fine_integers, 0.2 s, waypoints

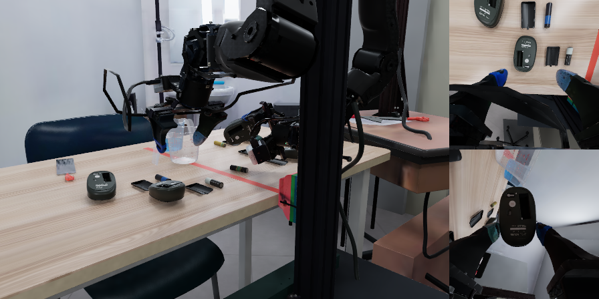R 265 -81 102, 100 -1 -3, 3 47 88, 57. L 189 188 113, 40 1 -92, 3 -100 0, 79. Camera -405 620 289, 71 -66 -24, -68 -73 0
26472,-8098,10191,8547,14240,8251,5709,18937,18785,11320,-30717,-395,-6342,7908

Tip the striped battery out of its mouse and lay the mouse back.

26394,-8371,10519,10029,13717,9522,1639,18934,18777,11303,-30717,-404,-6341,7941
